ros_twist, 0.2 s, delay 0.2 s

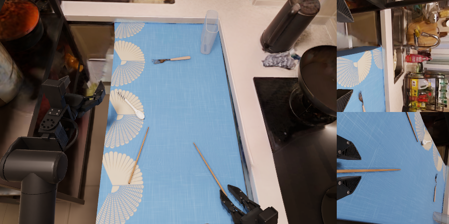R 236 -268 49, 75 38 -54, 45 -89 0, 30. L 591 214 204, 95 -17 -27, -17 -99 3, 108. Camera 148 -1 843, 44 -8 -89, -3 -100 7

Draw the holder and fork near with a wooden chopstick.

right_twist: {linear: {x: -0.001, y: -0.004, z: -0.035}, angular: {x: 0.00, y: 0.00, z: 0.00}}
right_gripper: {position: 0.028}
left_twist: {linear: {x: 0.000, y: 0.000, z: 0.000}, angular: {x: 0.00, y: 0.00, z: 0.00}}
left_gripper: {position: 0.108}
